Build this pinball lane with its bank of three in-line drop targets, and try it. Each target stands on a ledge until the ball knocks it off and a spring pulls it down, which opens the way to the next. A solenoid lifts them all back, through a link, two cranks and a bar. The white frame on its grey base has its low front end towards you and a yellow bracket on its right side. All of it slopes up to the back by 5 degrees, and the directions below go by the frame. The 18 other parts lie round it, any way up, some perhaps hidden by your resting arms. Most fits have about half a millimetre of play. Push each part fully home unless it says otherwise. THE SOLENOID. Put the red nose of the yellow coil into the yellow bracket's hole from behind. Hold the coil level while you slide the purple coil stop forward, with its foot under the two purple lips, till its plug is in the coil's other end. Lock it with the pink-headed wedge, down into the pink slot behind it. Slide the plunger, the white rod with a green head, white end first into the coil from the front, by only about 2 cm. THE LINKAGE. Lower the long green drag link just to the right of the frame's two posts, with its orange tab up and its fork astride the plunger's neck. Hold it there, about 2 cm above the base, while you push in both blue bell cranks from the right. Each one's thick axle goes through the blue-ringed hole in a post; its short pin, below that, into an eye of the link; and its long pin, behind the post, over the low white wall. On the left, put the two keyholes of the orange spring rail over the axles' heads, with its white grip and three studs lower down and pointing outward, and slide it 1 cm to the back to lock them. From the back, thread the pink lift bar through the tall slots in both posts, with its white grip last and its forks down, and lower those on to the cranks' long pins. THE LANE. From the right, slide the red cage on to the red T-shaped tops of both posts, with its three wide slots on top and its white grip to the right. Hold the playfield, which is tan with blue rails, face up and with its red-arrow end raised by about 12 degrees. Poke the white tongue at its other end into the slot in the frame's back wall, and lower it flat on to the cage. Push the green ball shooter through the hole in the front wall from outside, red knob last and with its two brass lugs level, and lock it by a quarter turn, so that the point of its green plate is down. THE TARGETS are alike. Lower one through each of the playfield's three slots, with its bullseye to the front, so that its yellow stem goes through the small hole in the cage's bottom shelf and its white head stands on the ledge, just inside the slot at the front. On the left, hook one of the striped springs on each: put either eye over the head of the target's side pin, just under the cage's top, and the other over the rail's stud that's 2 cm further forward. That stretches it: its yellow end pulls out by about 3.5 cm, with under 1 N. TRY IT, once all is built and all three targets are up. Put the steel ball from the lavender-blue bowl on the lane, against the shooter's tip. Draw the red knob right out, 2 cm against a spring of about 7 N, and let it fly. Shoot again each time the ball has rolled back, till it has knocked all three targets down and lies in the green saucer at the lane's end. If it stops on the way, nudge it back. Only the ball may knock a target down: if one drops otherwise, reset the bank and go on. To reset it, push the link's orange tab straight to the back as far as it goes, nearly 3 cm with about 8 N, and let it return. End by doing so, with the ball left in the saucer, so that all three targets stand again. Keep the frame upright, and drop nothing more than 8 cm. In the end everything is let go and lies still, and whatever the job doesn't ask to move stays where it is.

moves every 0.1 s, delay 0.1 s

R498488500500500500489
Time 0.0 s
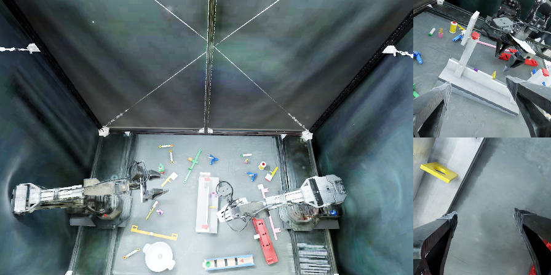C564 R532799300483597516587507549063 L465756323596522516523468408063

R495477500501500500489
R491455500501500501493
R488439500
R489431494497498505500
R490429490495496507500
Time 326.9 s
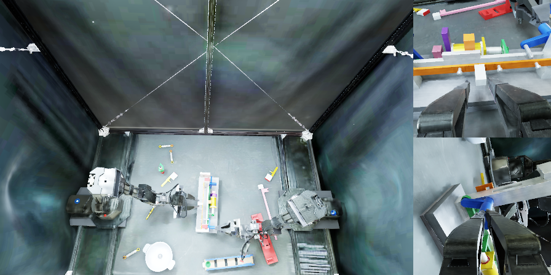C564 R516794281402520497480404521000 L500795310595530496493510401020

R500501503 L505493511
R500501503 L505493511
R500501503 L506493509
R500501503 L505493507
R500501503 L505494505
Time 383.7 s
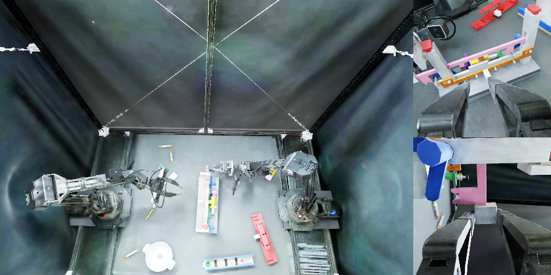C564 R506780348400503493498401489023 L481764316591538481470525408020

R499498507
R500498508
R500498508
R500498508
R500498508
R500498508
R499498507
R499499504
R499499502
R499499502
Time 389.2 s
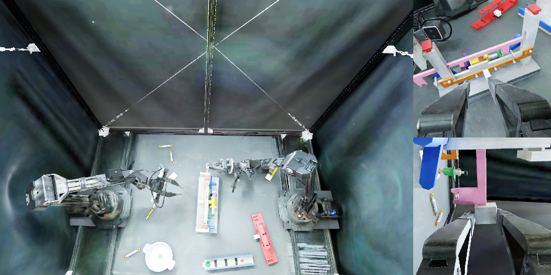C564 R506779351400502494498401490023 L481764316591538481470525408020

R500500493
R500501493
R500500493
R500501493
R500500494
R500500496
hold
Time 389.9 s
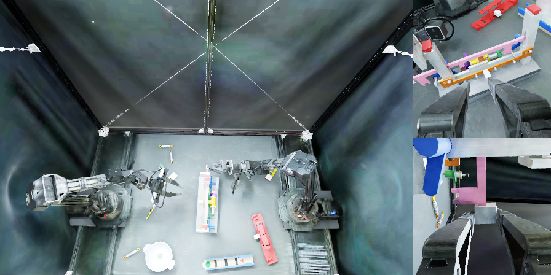C564 R506780350400503493498401490023 L481764316591538481470525408020

hold
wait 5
R500499497
R500500495
R500500494
R499500493
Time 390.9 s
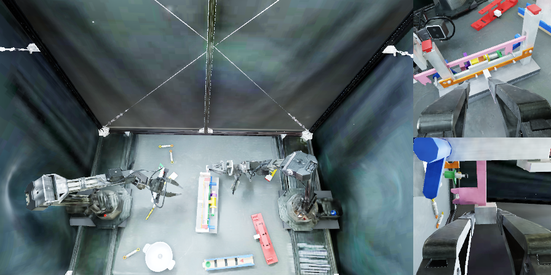C564 R506779349400503494498401490023 L481764316591538481470525408020

R499501491
R499501491
R499500493
R500500496
R500500498
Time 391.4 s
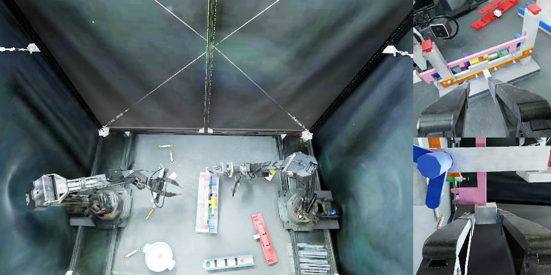C564 R506780347400503494498401490023 L481764316591538481470525408020

hold
R500500498
R500500498
hold
R500500498
hold
R499499499
R499499498
R498498499
R498498499
R498500499
R498502500
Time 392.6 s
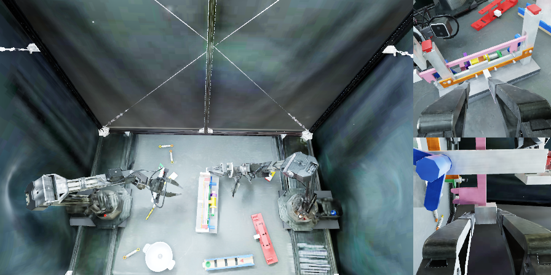C564 R506779346400503493498401489023 L481764316591538481470525408020

R499503500
R499504500
R501505500
R502504499
R502503499
R503503500
R502501500
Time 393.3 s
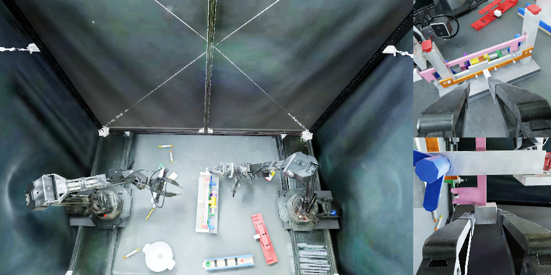C564 R506779346400502493499401489023 L481764316591538481470525408020

R501500501
R499500501
R497500501
R498501501
hold
R499500502
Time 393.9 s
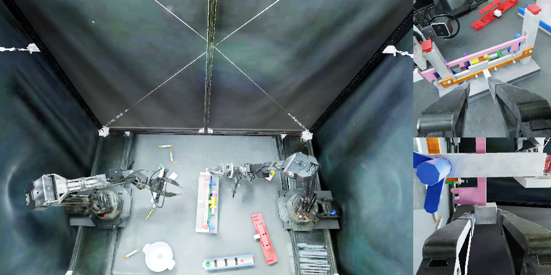C564 R506779345400502493498401489023 L481764316591538481470525408020

R499500503
R499500503
R499500503
R499500503
R499500503
R499500503
R499499503
R499499502
hold
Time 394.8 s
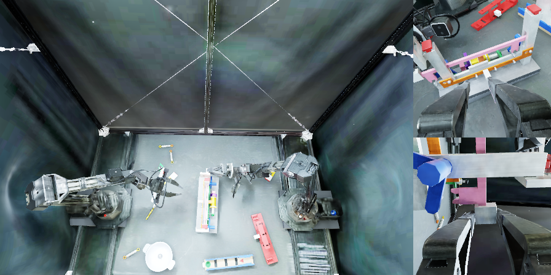C564 R506779345400503493498401490023 L481764316591538481470525408020

R499499502
R499499502
R499499502
R499499502
R500500501
R501501500
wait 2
R501502501
R501502501
hold
R500502500
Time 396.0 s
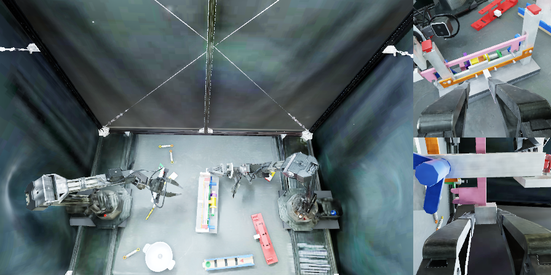C564 R506779345400502493499401490023 L481764316591538481470525408020

R500502500
R500502500
R501503501
R501503501
R501503501
R500503500
R500502500
R501503500
R501502501
R500503500
R500503500
R500504501
R501505503
R501505502
R500503501
R500502502
R500502501
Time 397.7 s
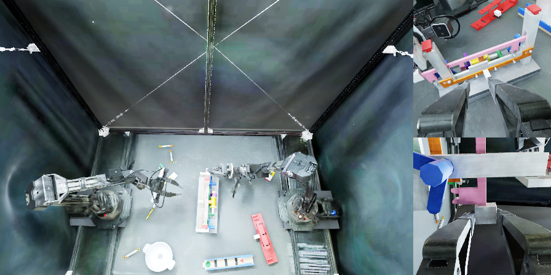C564 R506780345400502493498401490023 L481764316591538481470525408020

hold
hold
R500502502
R500502502
hold
R500502501
R500501501
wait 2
R500502501
R500505502
R500506502
R500506502
R500503502
R500501501
hold
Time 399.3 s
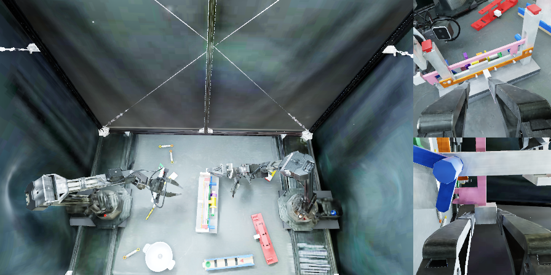C564 R506782346400503493498401490023 L481764316591538481470525408020

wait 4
R500503501
R500505501
R500506501
R500506500
R500505500
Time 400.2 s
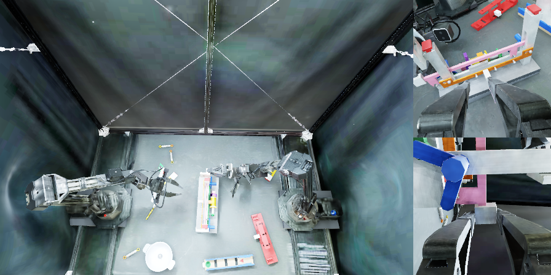C564 R506783346400502493498400490023 L481764316591538481470525408020

R500503501
R500502501
hold
R500502501
hold
R500502501
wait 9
R500500501500500500514
R501498502500500500512
R500497502500500500510
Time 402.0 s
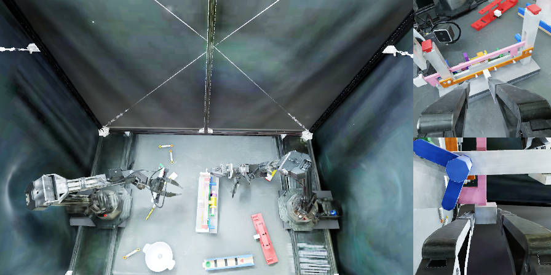C564 R506784347400502493499401490029 L481764316591538481470525408020

R501497499
R501496499
R500496498
R500496498
R500496499
R500496498
R500496499
R500496499
R501496498
R501496498
R500496499
R500496499
R501496498
R506496499499500501506
R512496499499500501506
R523496498
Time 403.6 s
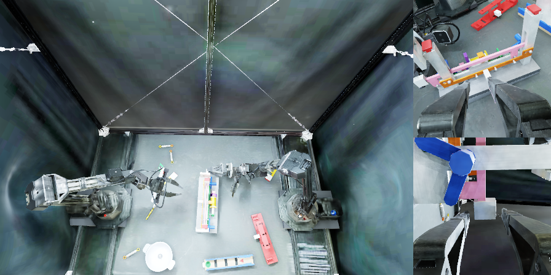C564 R507785348400503494498401489039 L481764316591538481470525408020

R531496498
R535485500
R536476503499499503500
R539464503498499504500
R542457502497498504500
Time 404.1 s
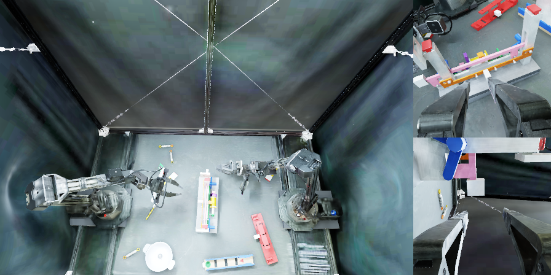C564 R519780350400501494499401489039 L481764316591538481470525408020

R545458498497499501500
R546461497498500498500
R532478499495504492500
R518494504492508487500
R503508506490510485500
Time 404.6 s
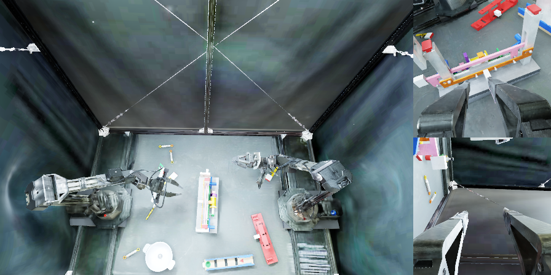C564 R536764354400504498496400493039 L481764316591538481470525408020

R496514510489512485500
R490517510488513486500
R487515511488514488500
R485513511488515489500
R485513509487515490500
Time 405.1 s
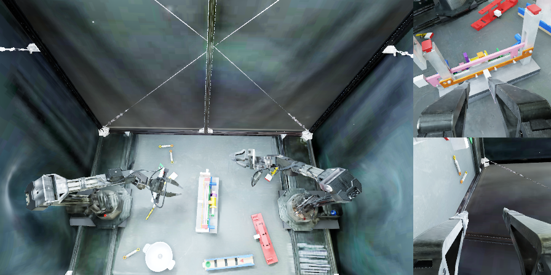C564 R534771360405528516474404512039 L481764316591538481470525408020

R485513504486515491500
R485513502486515491500
R486514497486514491500
R487515494486514491500
R489516489486514491500
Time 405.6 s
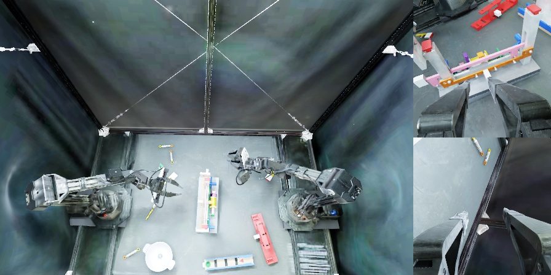C564 R529779362417547529465414537039 L481764316591538481470525408020

R491517485486514490500
R493518480485514490500
R495517477485513490500
R498518473485513489500
R499516470486513489500
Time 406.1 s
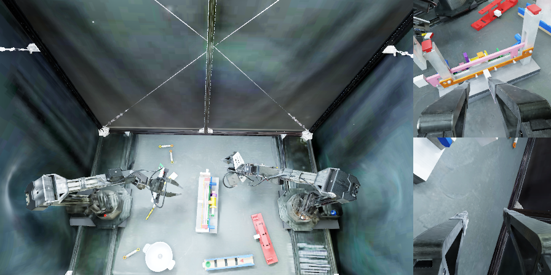C564 R528788355435568534463433564039 L481764316591538481470525408020

R502515466487513488500
R504514463487512488500
R507512460488511487500
R509511459488511487500
R506507470492507491500
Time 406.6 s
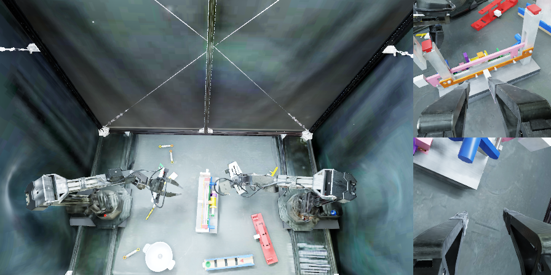C564 R532794341455584530465452581039 L481764316591538481470525408020

R508505470493506491500
R511504467492507490500
R510503468493506491500
R511502466493506491500
R514501464493507489500
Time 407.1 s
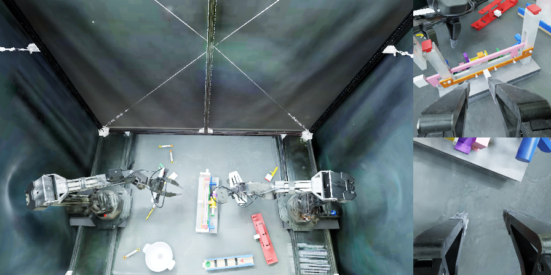C564 R537797328472593524468468589039 L481764316591538481470525408020

R513501466494505489500
R515499465495504489500
R518498464495505488500
R518497464495505489500
R520496464495504488500
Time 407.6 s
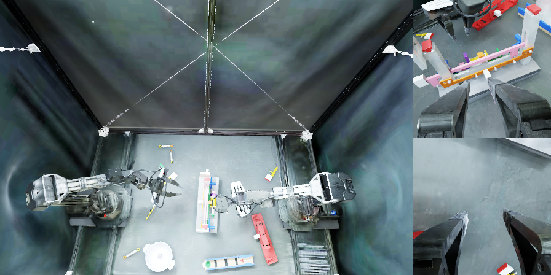C564 R546798313491598517472481594039 L481764316591538481470525408020

R522494464496504487500
R522493464496503487500
R523492465497503487500
R524491466497502486500
R523490469498502487500
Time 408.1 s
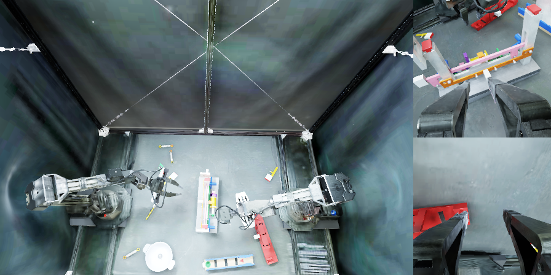C564 R556795299513599510476493597039 L481764316591538481470525408020

R524488469499501487500
R525487469499501486500
R523487472499500487500
R524486473500500486500
R525484471500500485500
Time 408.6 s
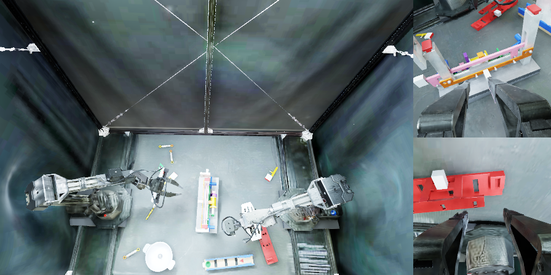C564 R569790285535593507478501598039 L481764316591538481470525408020

R523484474501499486500
R522483473501498485500
R523481472502497482500
R517485478502498486500
R505493479503497487500
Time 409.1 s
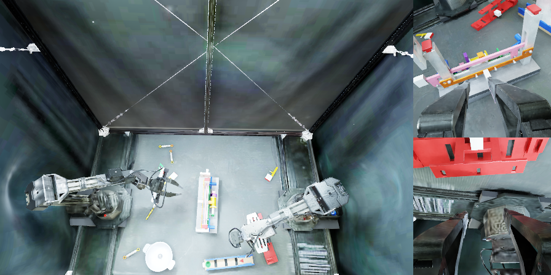C564 R578783275555583509477505597039 L481764316591538481470525408020

R494499478503497486500
R483510484502497489500
R476519492501498495500
R474522498
R482514501
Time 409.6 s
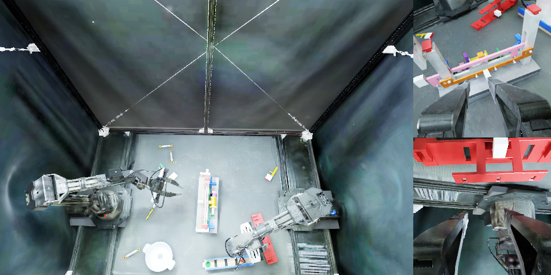C564 R572787268567573513475506597039 L481764316591538481470525408020

R485512502
R486512503
R486512503
R487510503
R490507502
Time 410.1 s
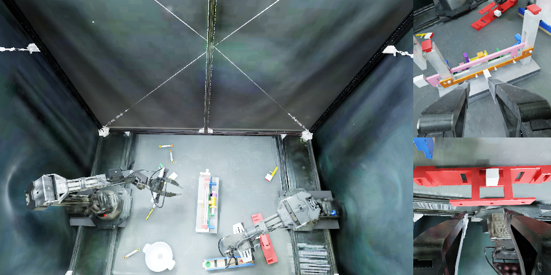C564 R567793269567573512476506597039 L481764316591538481470525408020

R492505502
R494504502
R494503502
R494503502
R494503502
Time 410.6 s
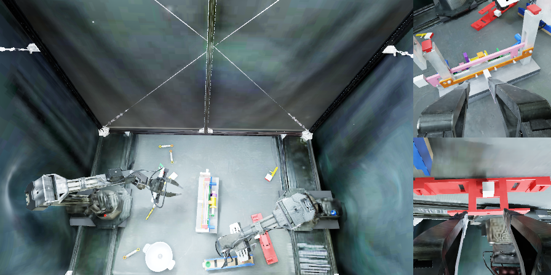C564 R564796269567573512476506597039 L481764316591538481470525408020

R494503502
R496502501
R497500501
R498498501
R498498501
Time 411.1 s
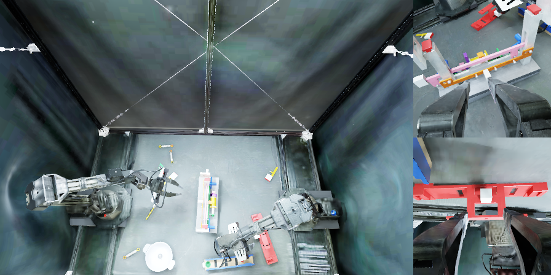C564 R563798270567573513476506597039 L481764316591538481470525408020

R499498501
R499498501
R499498501
R499498501
R499498501
R499498501
R499497500
R499497500
R500498500
R499498500
R503502501500500500491
R506505502500500501491
R508508503500499501494
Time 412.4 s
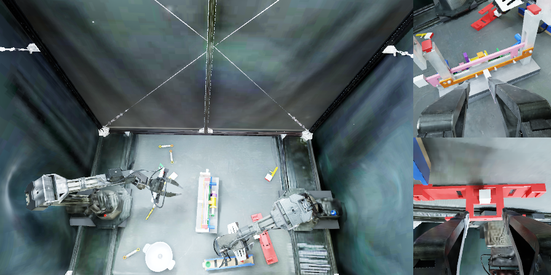C564 R562799270566574513475506597032 L481764316591538481470525408020

R509507503
R509505502
R509503502
R509503502
R509503502
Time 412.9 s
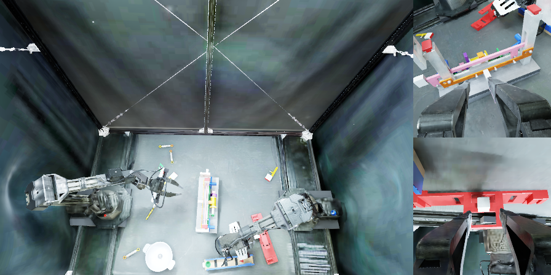C564 R564802271566574513475505597031 L481764316591538481470525408020

R508502501
R507501501
R505499501
R504498500
R504498501
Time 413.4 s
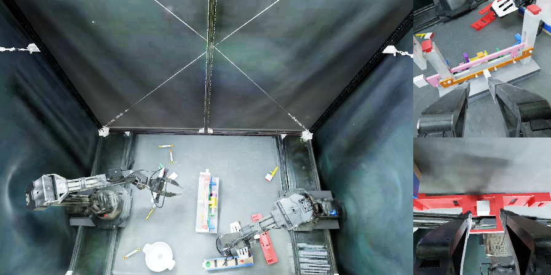C564 R566803271566574513475505597031 L481764316591538481470525408020

R504497500
R504498500
R504497500
R504498500
R504497500
R504498501
R504497500
R504497500
R504498500
R504498500
R504498500
R504498500
R504498500
R503498500
R503499500
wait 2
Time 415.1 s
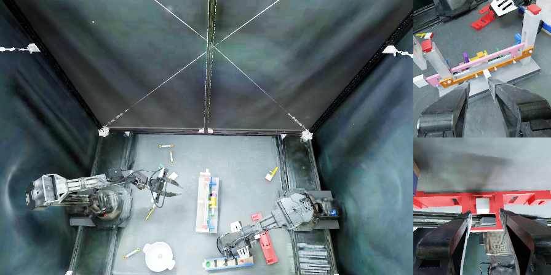C564 R566803272566574513475505597031 L481764316591538481470525408020

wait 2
R502503500
R505505500
R505506501
R506506501
R504505501
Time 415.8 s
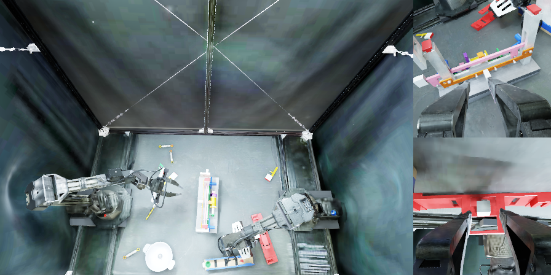C564 R568804272566574513474505597031 L481764316591538481470525408020

R505505500
R505505501
R505505500
R503503500
hold
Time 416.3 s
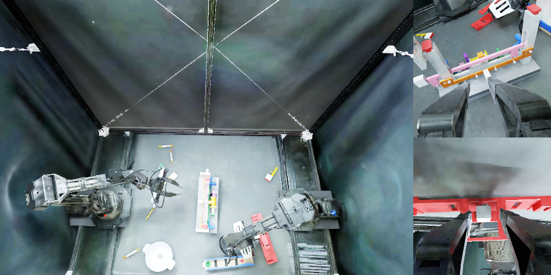C564 R570806272566574514474505597031 L481764316591538481470525408020

hold
hold
hold
R500500500500500500470
R500500500500500500470
R500500500500500500483
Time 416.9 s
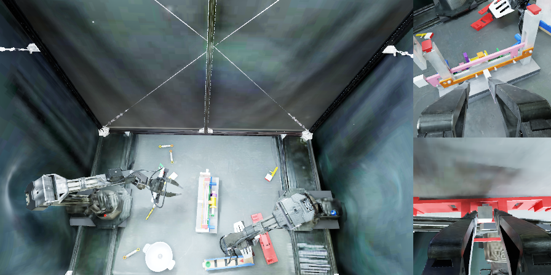C564 R570806272566574514474505596017 L481764316591538481470525408020

R500500500500500500486
R500500500500500500486
R500500500500500500486
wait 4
R499493500
R500486500
R497475500
R495468499499500502490
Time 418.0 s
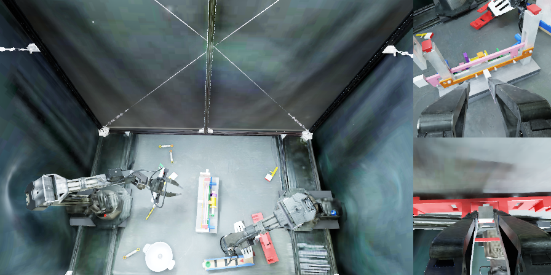C564 R571804272566574514474505596016 L481764316591538481470525408020

R482460497497500508490
R470455496494500514490
R463449497492500519490
R461446499491500521490
R464447505490501520490
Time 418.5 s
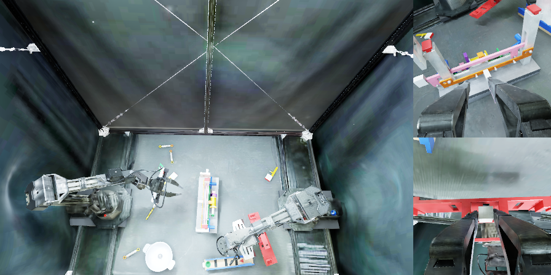C564 R563786271554584509471508595016 L481764316591538481470525408020

R468450510488501519490
R473458516485501517490
R477464521483501516490
R480473524482501515490
R482478526481501515490
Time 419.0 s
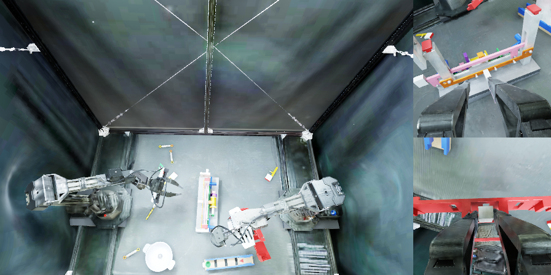C564 R552768276531595491466520592016 L481764316591538481470525408020

R486485527481500515490
R489490528482501515490
R489493528483502516490
R490495529484502517490
R490497530485503518490
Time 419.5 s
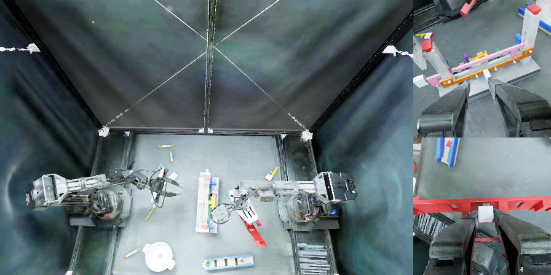C564 R547762288510594466457535583016 L481764316591538481470525408020

R490498531487504519490
R490500533489505520490
R491500535490506521490
R491501537492506521490
R490503539493507521490
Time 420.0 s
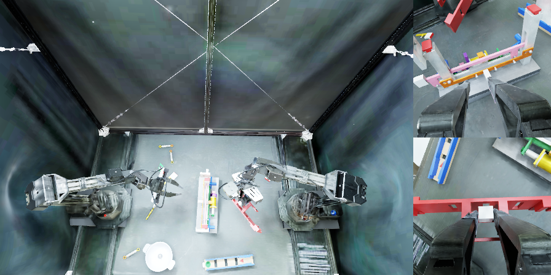C564 R545761302481585451447533578016 L481764316591538481470525408020

R490506541494507521490
R491508543495507520490
R493506532496507514490
R494510532496506512490
R494513534496505514490
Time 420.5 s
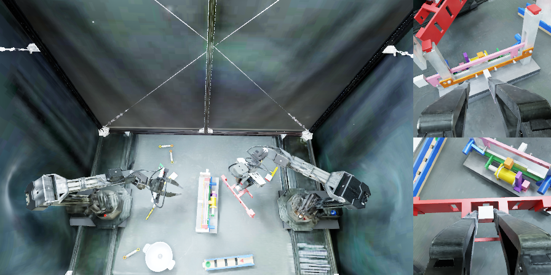C564 R542763317455574449443520580016 L481764316591538481470525408020

R494516539495506513490
R494519541494506513490
R495522539493505512490
R495524539493505513490
R497517527494504508490
